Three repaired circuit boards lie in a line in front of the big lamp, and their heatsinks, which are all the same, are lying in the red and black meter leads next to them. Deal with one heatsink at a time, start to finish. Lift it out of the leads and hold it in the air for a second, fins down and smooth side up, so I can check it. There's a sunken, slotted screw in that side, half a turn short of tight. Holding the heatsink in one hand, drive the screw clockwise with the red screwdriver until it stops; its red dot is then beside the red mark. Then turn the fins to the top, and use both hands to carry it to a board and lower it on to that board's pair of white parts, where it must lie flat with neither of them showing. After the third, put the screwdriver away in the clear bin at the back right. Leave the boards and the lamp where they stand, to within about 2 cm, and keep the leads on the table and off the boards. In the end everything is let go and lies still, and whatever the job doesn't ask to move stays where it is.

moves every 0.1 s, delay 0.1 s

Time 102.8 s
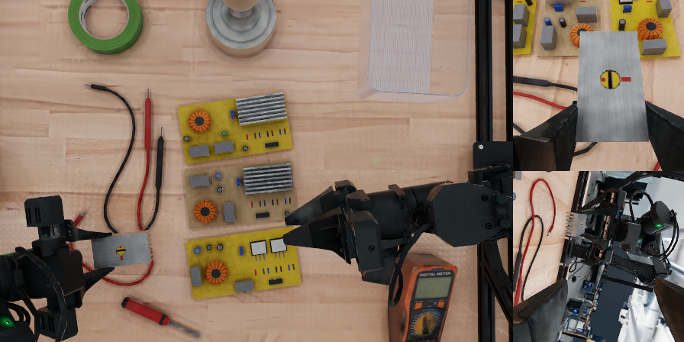C587 R512626235402515484492408461062 L454647225563577510511504401044

R500501500532496505500 L520481502498496500490
R501502499527497504500 L517484502498497500490
R500501500524497504500 L514487502498497500490
R500501500520498503500 L512489501
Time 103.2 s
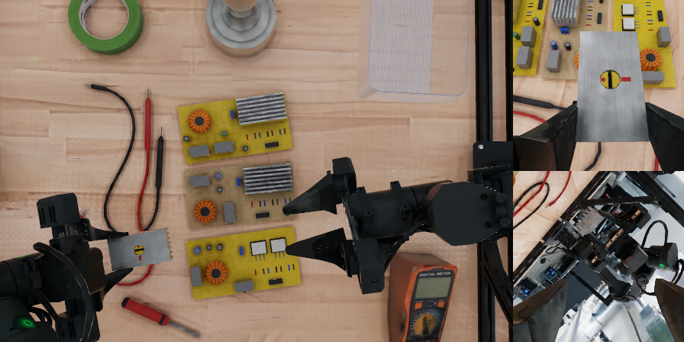C587 R512626235403515484501430428062 L461641226562578511515501401044

R500500500515498503500 L509491501
R500501499511499502500 L507493501500499500490
R500501500512499502500 L506494501
R500501500514498502500 L505494501499499499490
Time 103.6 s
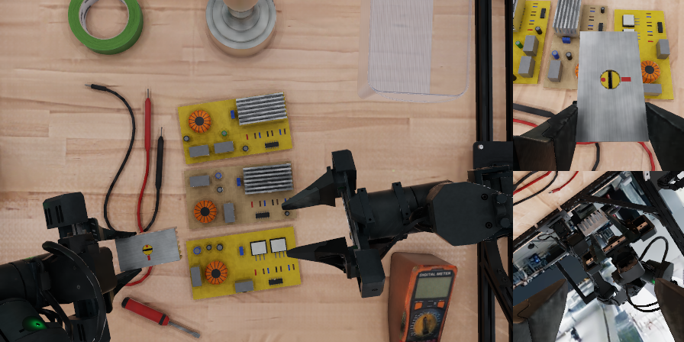C587 R512626235402515484505444417062 L464639226562578511517501401044

R500502500515498502500 L504495500
R500500500513499502500 L505494500500499499490
R500500500513499502500 L506494500
R500501500513498502500 L505494501500499500490
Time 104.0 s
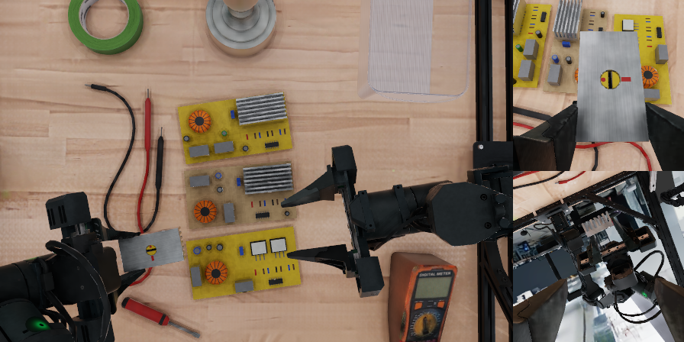C587 R512626235403515484509462408062 L465638226562578511518501402044

R500500500509499501500 L503496500
R500501499503499500500 L502497500
hold
hold
